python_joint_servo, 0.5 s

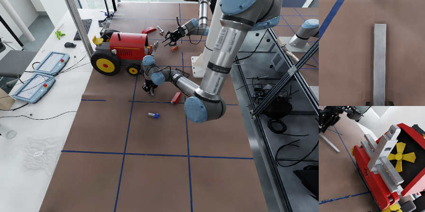R joints 3 -75 97 -15 38 -14, 377 -114 155, 82 46 -34, 56 -49 67, 30. L joints -40 -111 -92 -107 -117 -2, 469 314 26, -1 -1 -100, -85 -52 1, 28. Camera 375 1114 1009, 2 -56 -83, -100 -3 0
right.servo_j([0.061, -1.311, 1.691, -0.257, 0.671, -0.244])
right.gripper.move(0.030)
left.servo_j([-0.692, -1.939, -1.603, -1.866, -2.049, -0.044])
left.gripper.move(0.028)

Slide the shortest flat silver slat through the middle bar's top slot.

left.servo_j([-0.683, -1.950, -1.571, -1.893, -2.043, -0.051])
